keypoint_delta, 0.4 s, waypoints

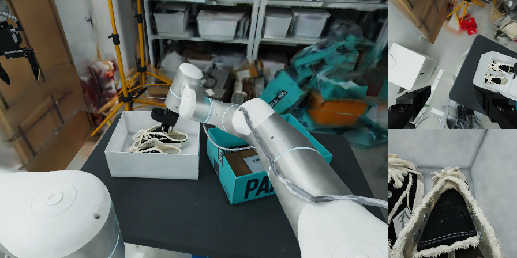R -154 785 916, -40 92 0, 1 0 100, 0. L -579 405 775, 3 100 1, 96 -3 28, 84. Camera 830, 0 63 78, 100 0 0

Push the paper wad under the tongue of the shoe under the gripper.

R510484499497500501497500501 L500500500
